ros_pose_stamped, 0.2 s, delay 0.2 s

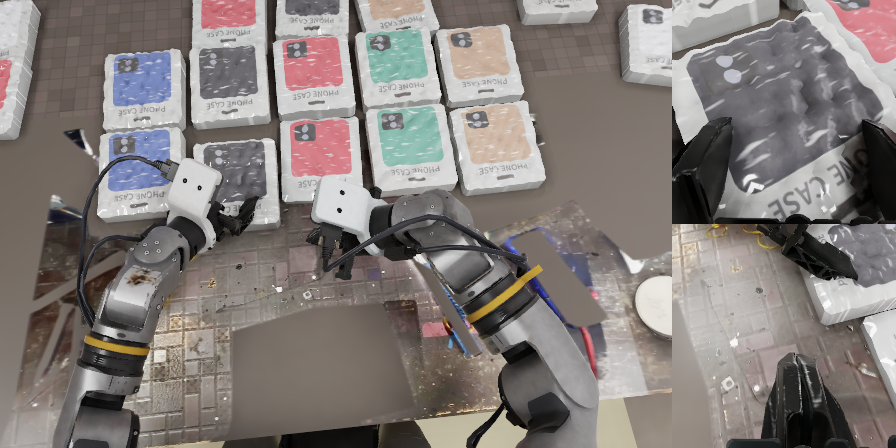R 327 21 63, 9 75 -66, 99 -13 -1, 0. L 405 139 24, 80 -33 -51, -38 -93 0, 63. Camera 101 -14 680, 37 2 -93, 4 -100 0
right_pose: {position: {x: 0.3270, y: 0.0209, z: 0.0632}, orientation: {x: -0.687, y: -0.598, z: -0.306, w: 0.276}}
right_gripper: {position: 0.0000}
left_pose: {position: {x: 0.4046, y: 0.1391, z: 0.0236}, orientation: {x: 0.852, y: -0.166, z: 0.487, w: 0.097}}
left_gripper: {position: 0.0633}

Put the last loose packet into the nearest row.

right_pose: {position: {x: 0.3271, y: 0.0210, z: 0.0632}, orientation: {x: -0.687, y: -0.598, z: -0.306, w: 0.276}}
left_pose: {position: {x: 0.4337, y: 0.1462, z: 0.0076}, orientation: {x: 0.867, y: -0.169, z: 0.459, w: 0.093}}
left_gripper: {position: 0.0638}
